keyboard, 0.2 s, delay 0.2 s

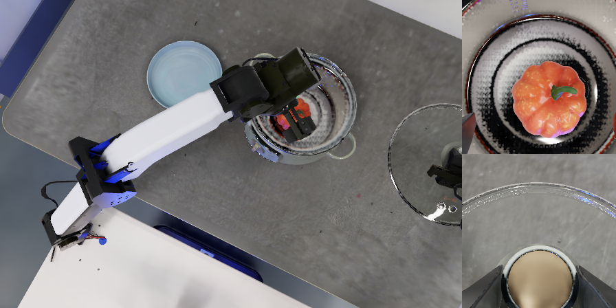R 419 555 90, 25 66 71, 94 0 -33, 45. L 120 627 218, 43 87 24, 48 1 -88, 88. Camera 796, 0 98 17, 100 0 0

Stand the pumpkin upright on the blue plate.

R> x45 L> d7 f25 w3 k1 q1 j1
